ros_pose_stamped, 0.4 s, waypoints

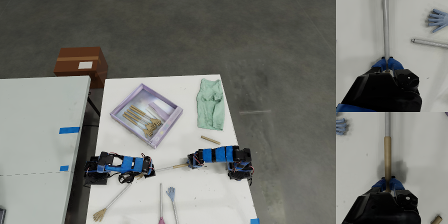R 25 -102 39, 1 18 -98, 98 20 5, 12. L -30 82 45, 0 -6 -100, -98 -19 2, 8. Camera -162 14 911, 47 -1 -88, 0 -100 1
right_pose: {position: {x: 0.0246, y: -0.1021, z: 0.0385}, orientation: {x: -0.628, y: -0.773, z: -0.075, w: 0.052}}
right_gripper: {position: 0.0116}
left_pose: {position: {x: -0.0296, y: 0.0820, z: 0.0448}, orientation: {x: 0.772, y: -0.635, z: 0.018, w: 0.025}}
left_gripper: {position: 0.0083}

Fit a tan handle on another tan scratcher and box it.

right_pose: {position: {x: 0.0226, y: -0.0921, z: 0.0345}, orientation: {x: -0.629, y: -0.772, z: -0.078, w: 0.054}}
right_gripper: {position: 0.0000}
left_pose: {position: {x: -0.0276, y: 0.0780, z: 0.0388}, orientation: {x: 0.773, y: -0.634, z: 0.018, w: 0.025}}
left_gripper: {position: 0.0000}
